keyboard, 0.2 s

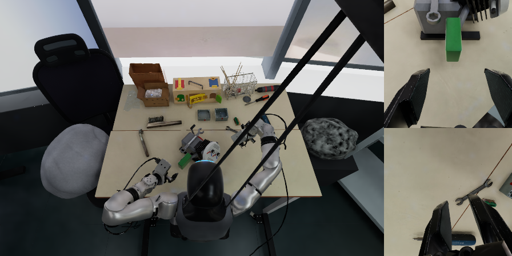R 246 891 491, -15 97 17, -74 -22 63, 24. L -107 913 333, 51 62 60, 77 -1 -64, 63. Camera 1061, -1 85 53, 100 1 0

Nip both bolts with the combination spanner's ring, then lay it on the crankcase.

R> x1
